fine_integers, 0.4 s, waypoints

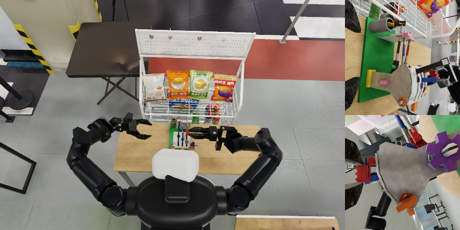R 430 -96 206, 5 100 -1, -92 5 40, 30. L 475 141 138, 5 -88 -47, -100 -5 0, 80. Camera -112 20 1347, 50 -1 -86, 0 -100 1
43034,-9613,20634,-9454,15232,14662,2950,47511,14124,13779,16058,-15244,9665,7997

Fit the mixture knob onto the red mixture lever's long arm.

43793,-9639,20278,-9441,15221,14677,0,47500,14123,13771,16056,-15244,9669,8006
